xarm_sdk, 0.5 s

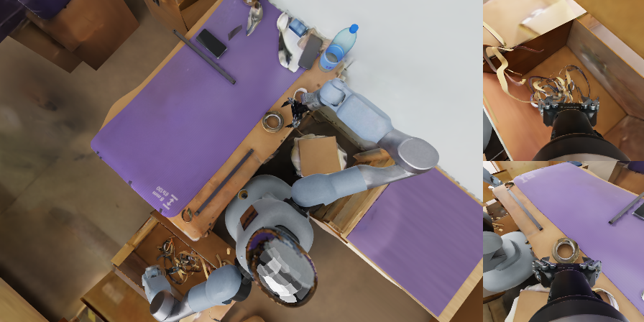R 269 -466 715, 32 38 -87, 77 -64 0, 103. L 169 696 258, -23 13 -96, 60 80 -4, 92. Camera 229 -94 1739, 5 -6 -100, -75 -66 0
right.set_servo_cartesian([269.1, -465.9, 715.1, -179.8, -29.8, 50.0])
right.set_gripper_position(850)
left.set_servo_cartesian([169.1, 696.4, 257.8, -177.8, -15.3, 142.7])
left.set_gripper_position(754)

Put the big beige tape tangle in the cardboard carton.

right.set_servo_cartesian([269.3, -466.0, 715.0, -179.7, -29.8, 49.9])
left.set_servo_cartesian([186.5, 690.3, 321.6, -178.2, -15.0, 142.9])
left.set_gripper_position(755)
